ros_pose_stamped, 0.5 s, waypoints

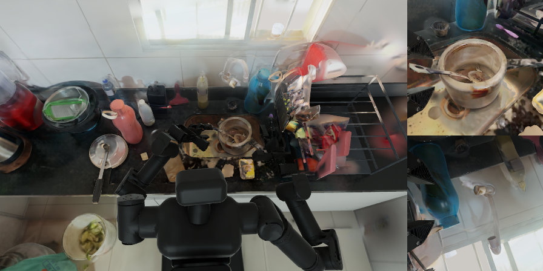R 447 -315 268, 98 17 -10, 15 -32 94, 56. L 483 -51 98, 39 -59 -71, -61 41 -68, 44. Camera -101 -14 1185, 46 -1 -89, -2 -100 0
right_pose: {position: {x: 0.4473, y: -0.3149, z: 0.2680}, orientation: {x: 0.569, y: 0.477, z: 0.579, w: 0.337}}
right_gripper: {position: 0.0561}
left_pose: {position: {x: 0.4829, y: -0.0507, z: 0.0978}, orientation: {x: -0.387, y: 0.839, z: -0.378, w: 0.058}}
left_gripper: {position: 0.0440}

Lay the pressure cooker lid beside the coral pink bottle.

right_pose: {position: {x: 0.4472, y: -0.3151, z: 0.2677}, orientation: {x: 0.569, y: 0.477, z: 0.579, w: 0.337}}
right_gripper: {position: 0.0562}
left_pose: {position: {x: 0.4537, y: 0.1293, z: 0.0738}, orientation: {x: -0.434, y: 0.847, z: -0.306, w: 0.023}}
left_gripper: {position: 0.0446}
